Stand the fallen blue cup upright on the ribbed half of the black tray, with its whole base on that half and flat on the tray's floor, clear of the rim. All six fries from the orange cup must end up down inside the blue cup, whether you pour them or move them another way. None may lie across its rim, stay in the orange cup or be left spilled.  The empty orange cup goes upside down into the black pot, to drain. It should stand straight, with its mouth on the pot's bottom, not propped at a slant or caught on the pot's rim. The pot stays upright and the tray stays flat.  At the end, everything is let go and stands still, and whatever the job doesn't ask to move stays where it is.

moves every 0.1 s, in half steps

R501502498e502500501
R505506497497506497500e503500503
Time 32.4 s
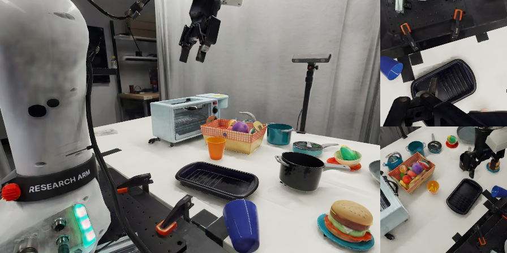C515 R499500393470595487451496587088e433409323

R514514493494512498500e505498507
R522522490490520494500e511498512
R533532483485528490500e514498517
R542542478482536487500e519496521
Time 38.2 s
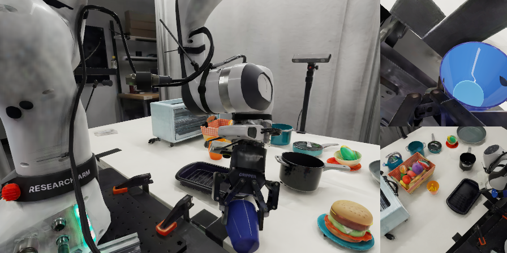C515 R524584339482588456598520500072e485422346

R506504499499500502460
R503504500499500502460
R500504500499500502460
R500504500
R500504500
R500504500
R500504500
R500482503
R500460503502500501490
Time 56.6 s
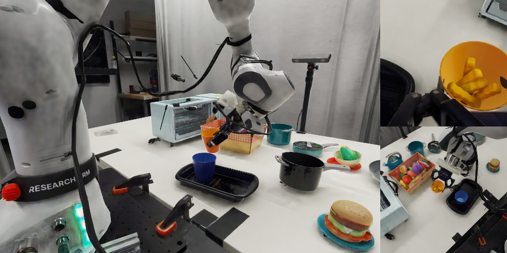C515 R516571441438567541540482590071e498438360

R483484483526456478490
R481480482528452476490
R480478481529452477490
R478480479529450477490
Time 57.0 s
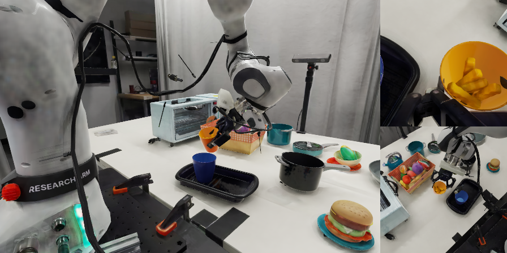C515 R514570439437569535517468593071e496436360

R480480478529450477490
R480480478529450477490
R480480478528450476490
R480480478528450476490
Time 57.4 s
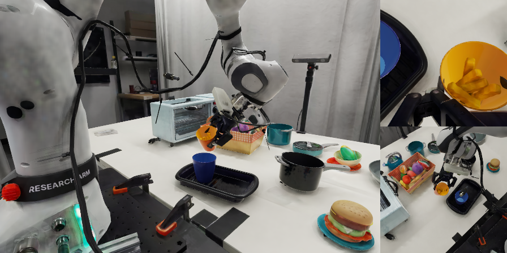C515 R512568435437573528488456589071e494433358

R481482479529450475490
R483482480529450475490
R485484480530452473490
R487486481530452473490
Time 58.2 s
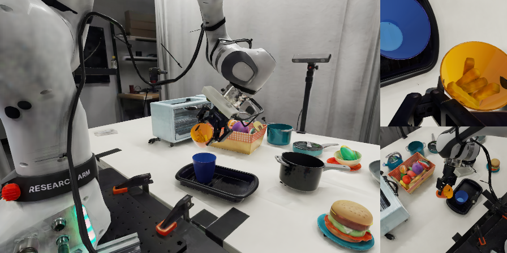C515 R506564429442579518442444559071e487426355

R490488481530450470490
R490488481530450470490
R490486481530450470490
R491486482530450470490
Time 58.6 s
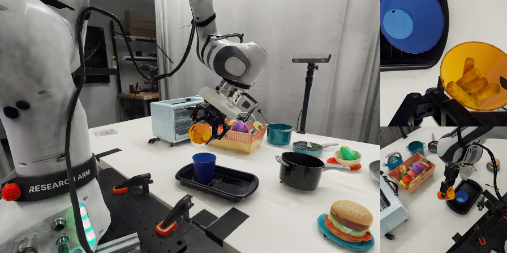C515 R504562427447583516426445539071e483423353

R491486482530450470490
R493486481528450469490
R493484481528450469490
R493484481530452470490
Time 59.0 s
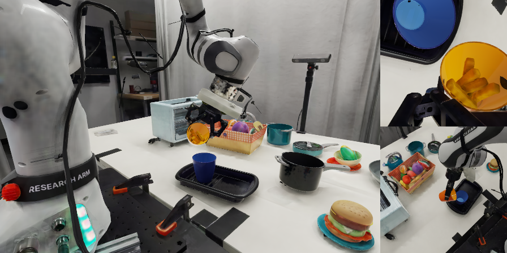C515 R502561424452587515414450514071e477419352

R494484482533452470490
R497486482538460477490
R500488484544466482490
R507492482549478491490
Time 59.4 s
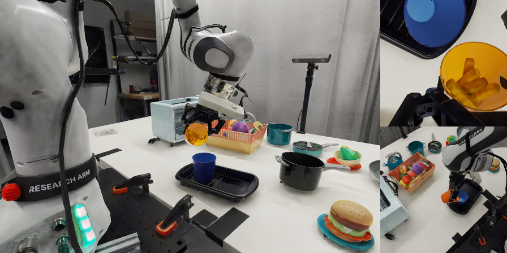C515 R500560421457588519410458489071e471416349

R513496485551486498490
R517500486553494502490
R517500488552496507490
R512498495552496510490
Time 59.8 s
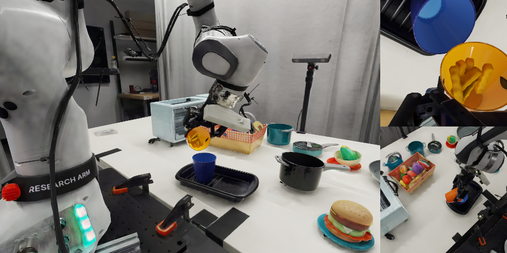C515 R501560416454579539411460476071e472415345

R510496501551496511490
R510494503548496511490
R512492505545498509490
R515490507544498510490
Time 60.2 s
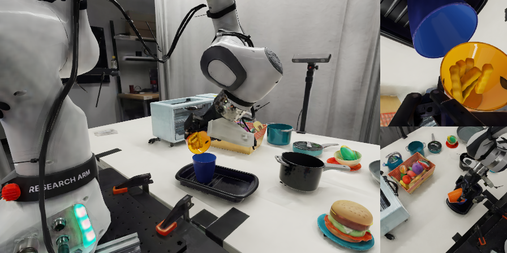C515 R501560413449569552414460468071e477417342

R519488508543498507490
R521486509543500507490
R524486509545500509490
R524486509545502509490
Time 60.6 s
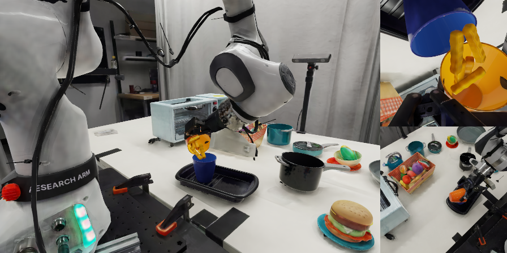C515 R500558411444555563417460461071e483420337

R526488509543502507490
R525492513533502504490
R524494515524502502490
R521496518517500498490
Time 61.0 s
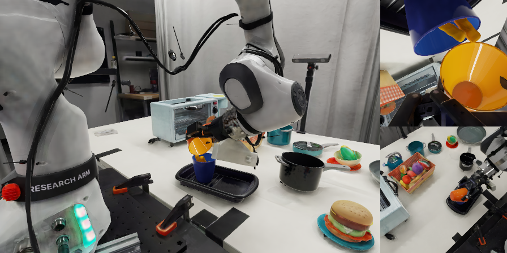C515 R501557410443545569418461457071e489423334

R519494518514500496490
R517494517512500495490
R516494516511500496490
R514496514508500496490
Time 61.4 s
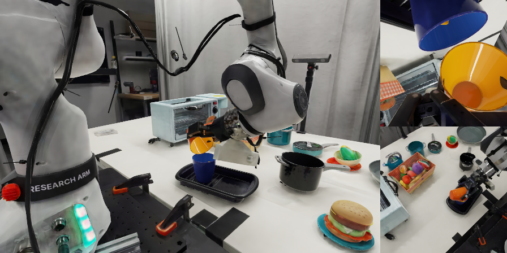C515 R503557411443543570418464455071e490424333

R509498511507502498490
R506500505
hold
hold
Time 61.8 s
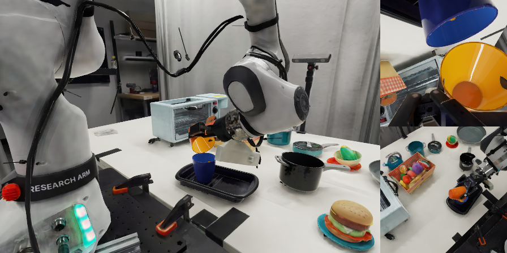C515 R504557412443541571418465455071e491425333

hold
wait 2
R494492513488500495490
R488484529478500492490
R504484539469492482490
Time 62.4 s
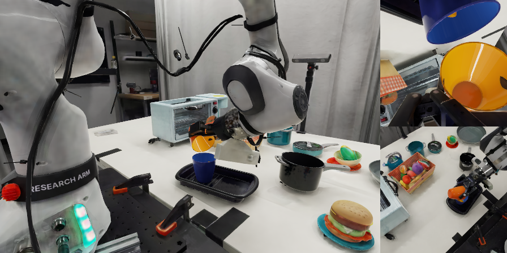C515 R504556414444542571418465456071e490424334

R520488545461484472490
R550498534466476466490
R573508519473468464490
R570514506482476472490
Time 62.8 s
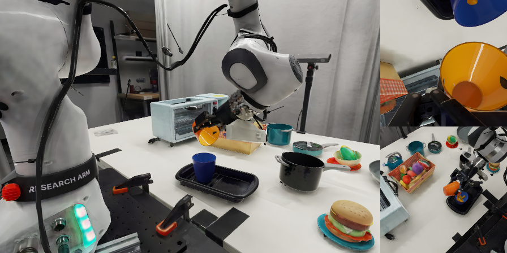C515 R508554420443557559419470450071e485421340

R580528501488476474490
R588540501489474475490
R576544503491478480490
R583548512492476478490
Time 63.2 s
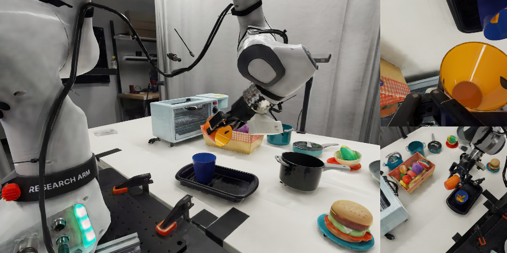C515 R518555419443566550423479440071e489424340

R587552515492472475490
R579546514492476475490
R586548519493474474490
R590550517493472474490
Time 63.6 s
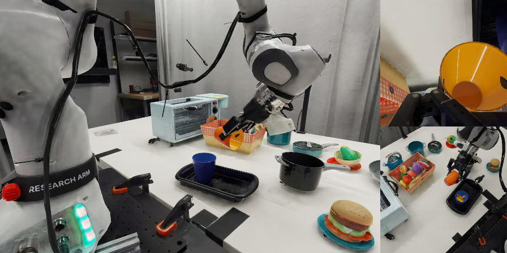C515 R528560420444572541430485431071e495429342

R582546517495476475490
R587550518496474473490
R592556517496470473490
R585552516498472475490
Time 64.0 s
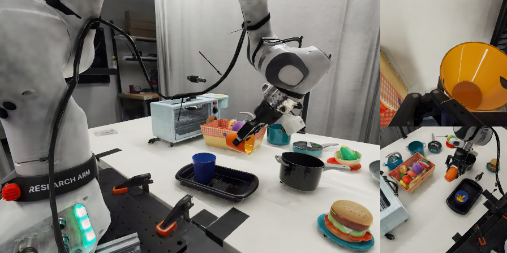C515 R539566420447579532439490422071e501435345

R588556519498472475490
R586558519498472475490
R583556520498474475490
R563542518498482480490
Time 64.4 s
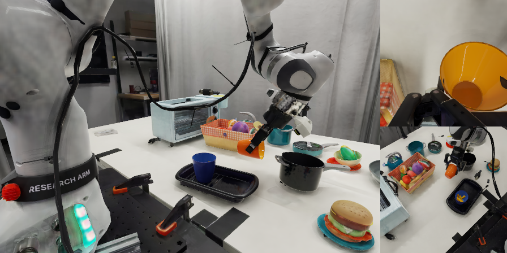C515 R550573421452585523450495414071e506443348

R553540518501486483490
R546538517500488484490
R545538514500488484490
R540534515499490486490
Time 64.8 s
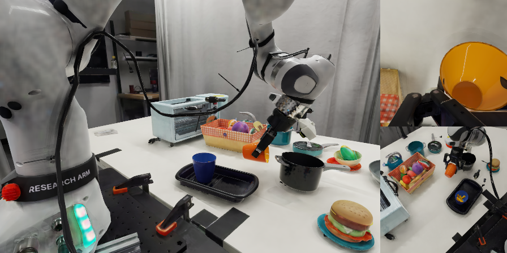C515 R555577421454586520455497411071e509447350

R531534516500492487490
R526532516501496490490
R521532515501496490490
R521530512501498490490
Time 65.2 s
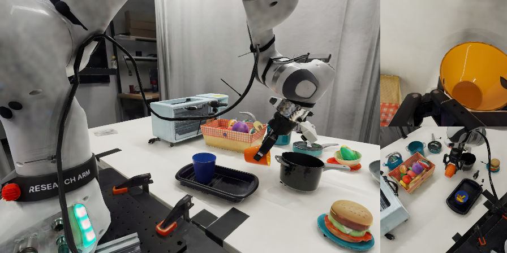C515 R556580422455587520457498410071e510450351

R519530511501498490490
R518528513501498490490
R518522513499498492490
R518516513499498492490
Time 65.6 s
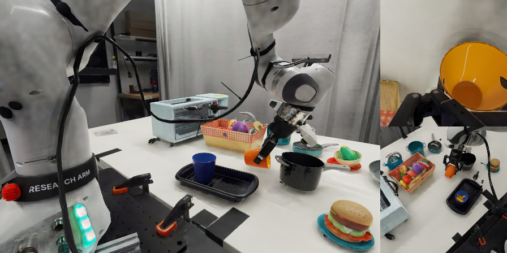C515 R556583422455587520457498410071e511451351

R518512513499498492490
R517510511499498492490
R514508512499498492490
R514508512499498492490
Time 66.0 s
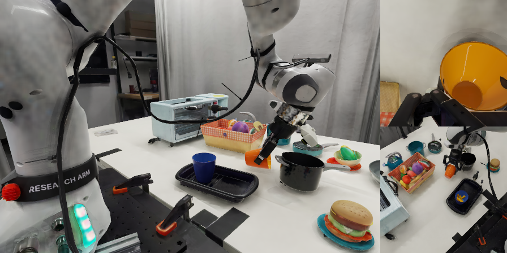C515 R557583422456587520457498410071e511452351

R512508510499500492490
R509506508
R505504504
hold
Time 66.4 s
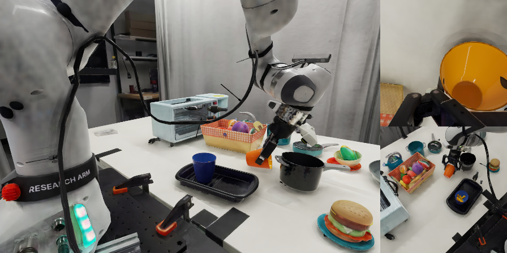C515 R558584423458589519458500409071e511452352

hold
hold
hold
hold
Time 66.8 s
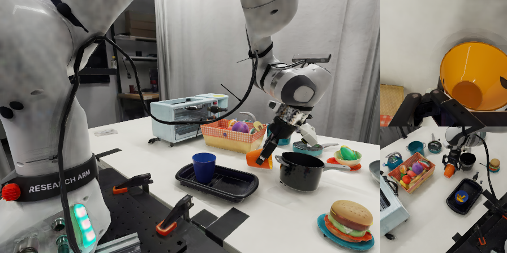C515 R558584423459589519457500410071e511452352

hold
R498498499502500501517
R498498499502500501517
R498498499502500501517
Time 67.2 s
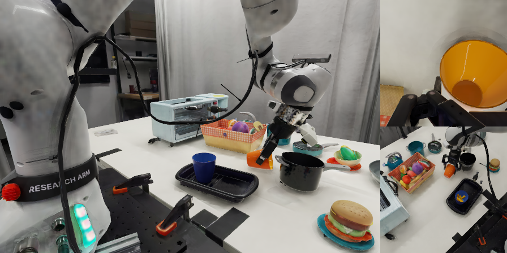C515 R558584423459589519457499410083e511452352

R498498499502500501510
hold
hold
hold
hold
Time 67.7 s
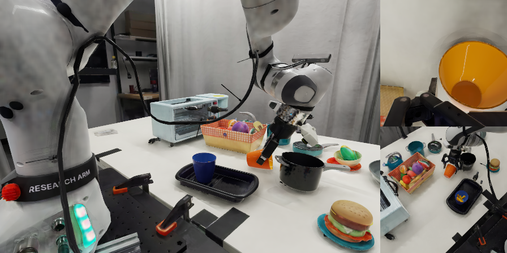C515 R559584423459589519457499410088e511452352

R496498502
R495498503
R495498503
R507478498495498491500
R518458491490498478500
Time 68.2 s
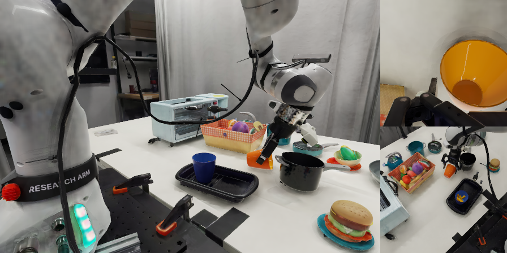C515 R559584423459589519457500410088e510451352

R522444487483498465500
R516434487476500454500
R498440490471500447500
R483450489471500444500
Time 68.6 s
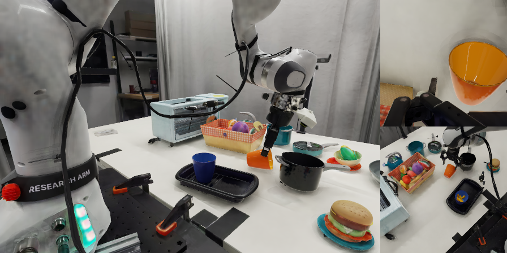C515 R563577424478597511458501409088e504443355

R475458489471502444500
R475464487471502444500
R476466485474504444500
R478466489475504443500
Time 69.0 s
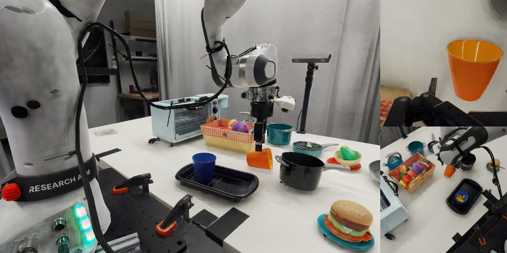C515 R560574424505600496459498409088e493435363

R475470495476504444500
R473474498478502445500
R469482506480502446500
R470486508482502446500
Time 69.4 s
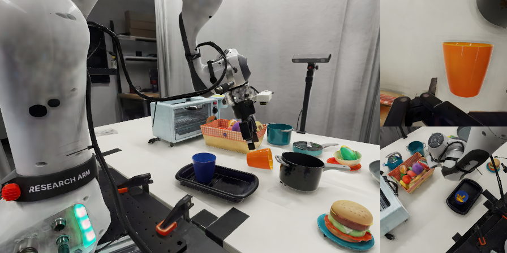C515 R555573425531593483459497409088e482431372

R468494513482502446500
R468500513481504445500
R470504511478504445500
R472510515478504445500
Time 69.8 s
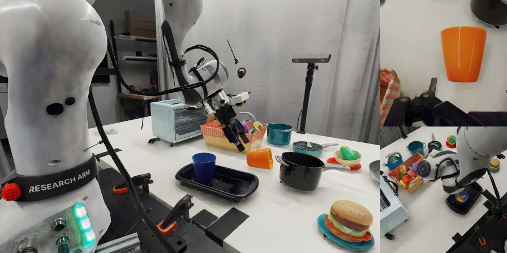C515 R548575427553581474459497409088e472433381

R477512518478502445500
R486510520481502448500
R498506522486502454500
R506506521488500459500
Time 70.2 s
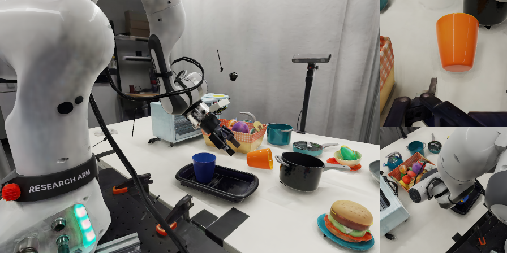C515 R541578428568564466458497409088e465439390

R513504519488500461500
R517502517490500463500
R516500518491500467500
R517502517491500467500
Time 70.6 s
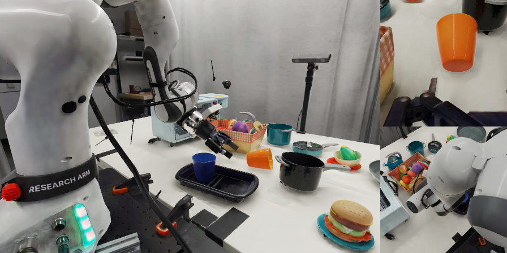C515 R541580428576552462457496410088e461445397

R517502517491498467500
R518502515493498468500
R518498515495498475500
R518492515498498480500
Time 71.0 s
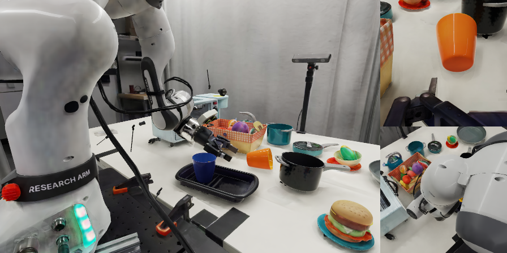C515 R541583428581543460457496410088e459451401

R520486517502498486500
R518482515502498488500
R517480514502498488500
R513482513502498488500
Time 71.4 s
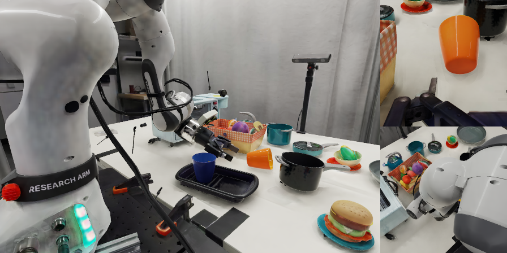C515 R542582429582541460457497410088e458452402

R509486511502498491500
R505492507
R502498504
hold
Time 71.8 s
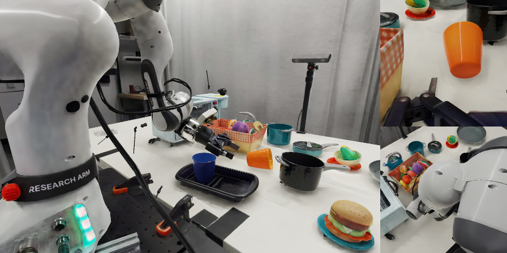C515 R543580431584538461458499409088e457453402

hold
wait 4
R519508490
R539518478500502500500
R554526472
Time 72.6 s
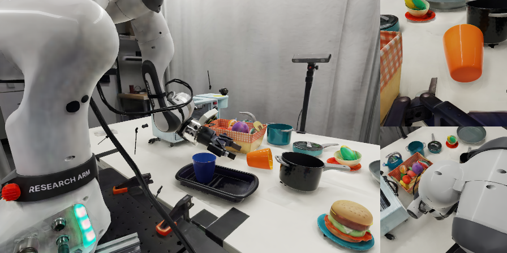C515 R544580430584537461458499409088e457453403

R558534471
R552536478503502505500
R541534485505500507500
R525528495505500507500
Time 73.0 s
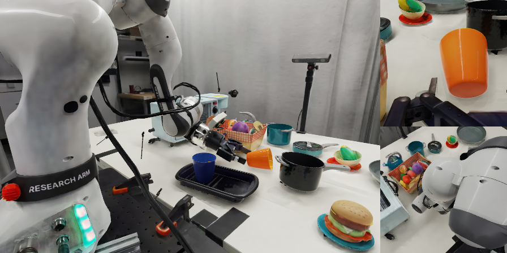C515 R553583425584535459456499410088e462457403

R512522502505500507500
R503516505503498505500
R501514506503498505500
R499514504503498505460
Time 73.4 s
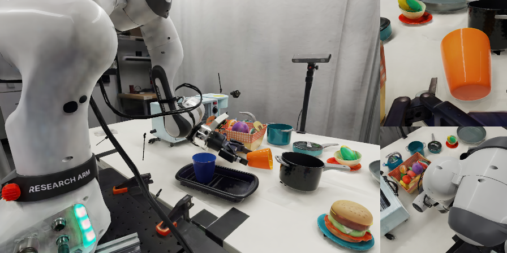C515 R554584425584535459457499410087e462458403

R497514503503500505460
R499512502503500505460
R500508500502500504460
R501506498502500504460
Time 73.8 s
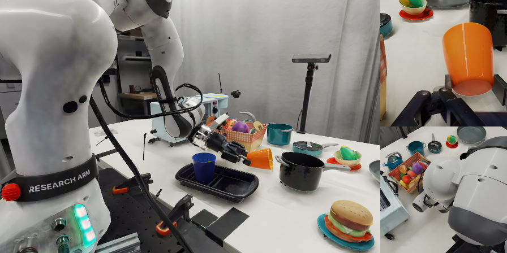C515 R554585425584537460457500410056e463458403

R501504498500500503460
R500504497500500503460
R498504499500500503460
R498504499
R498504499
R498504499
R498504499
R497482497
R497460497
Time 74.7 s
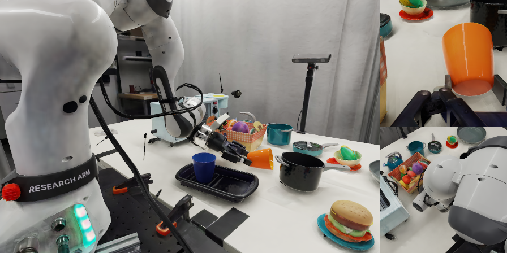C515 R555585425584538460457500410056e463458403

R502436491507502511490
R506412484512504517490
R512396473517508527490
R514390465520510532490
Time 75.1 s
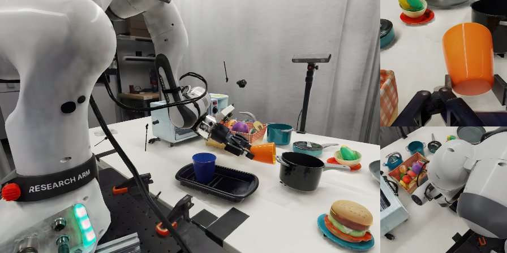C515 R557579426581545461456503410056e465450399

R508400460520510532490
R499414460517508530490
R486442467509506520490
R475466477503504513490
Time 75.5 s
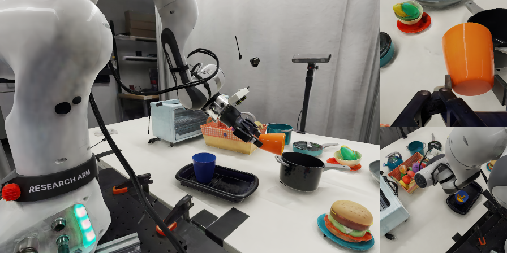C515 R562566422572559465452507413056e469436386

R470484483498502509490
R471494488496502505490
R475494492496502505490
R480490493
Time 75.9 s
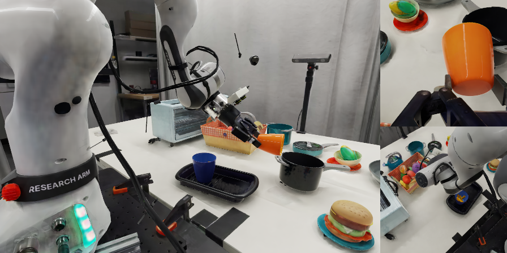C515 R560567421571561465451507413056e469435385

R484488494
R488486495
R494488495
R499490494
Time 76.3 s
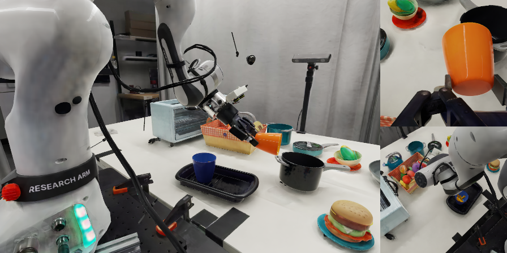C515 R558565421570562465451505413056e468433384

R502494494
R503498497
hold
hold
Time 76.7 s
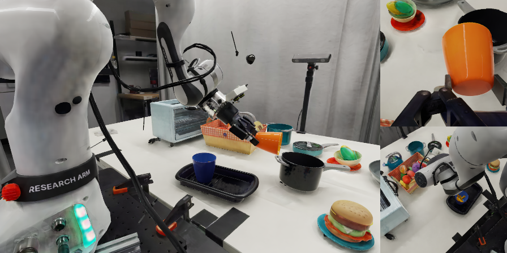C515 R558565420570561464451505413056e468433383

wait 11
R503468500502500501490
R504434498505502504490
R507386495506502508490
R508350491508502512490
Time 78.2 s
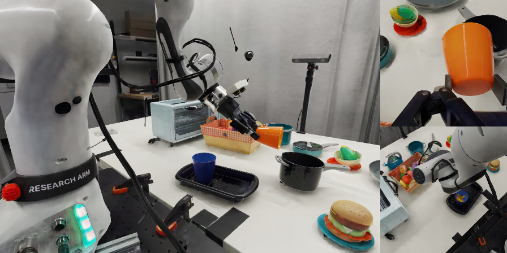C515 R559557421569562463449505414056e467429380

R508328481514502517490
R506324468518504523490
R505346457524506530490
R504370451529508537490
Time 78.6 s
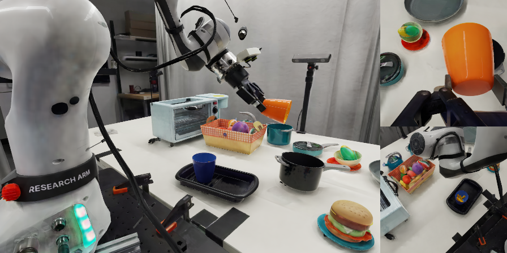C515 R563533420560573466445507417056e464419365

R507404451534508541490
R512430458535506542490
R517452464538504542490
R523464470539506540490
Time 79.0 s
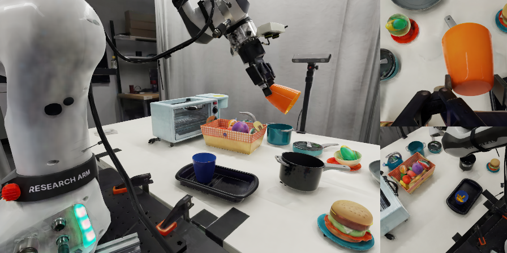C515 R564523413538589476437506423056e462414353

R530468473539506538490
R537470474539508535490
R542472472537508534490
R541472469536508535490
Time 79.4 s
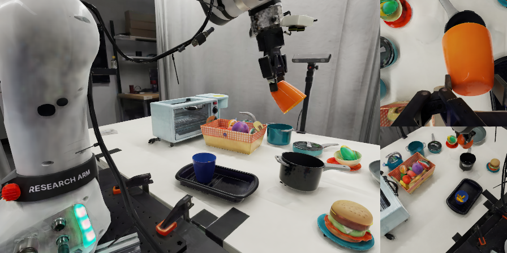C515 R567519409517598493431507428056e464413349

R541472466535510537490
R544474466533510535490
R548478467532510537490
R551484467532510537490
